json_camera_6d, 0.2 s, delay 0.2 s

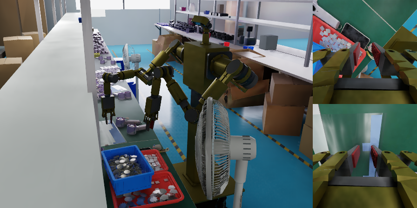R -353 132 2190, -1 94 34, 93 -12 36, 27. L -40 139 1752, -14 90 41, 64 -23 73, 27. Camera 891, 0 -94 -34
{"right": {"position": [-0.353, 0.132, 2.190], "rotation": [-0.377, -0.313, 0.872, 0.926, -0.122, 0.357], "gripper": 0.027}, "left": {"position": [-0.040, 0.139, 1.752], "rotation": [-0.755, -0.369, 0.542, 0.640, -0.234, 0.732], "gripper": 0.027}}

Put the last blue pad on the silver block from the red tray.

{"right": {"position": [-0.353, 0.133, 2.190], "rotation": [-0.375, -0.320, 0.870, 0.927, -0.122, 0.354], "gripper": 0.022}, "left": {"position": [-0.040, 0.139, 1.752], "rotation": [-0.755, -0.369, 0.542, 0.640, -0.234, 0.732], "gripper": 0.027}}
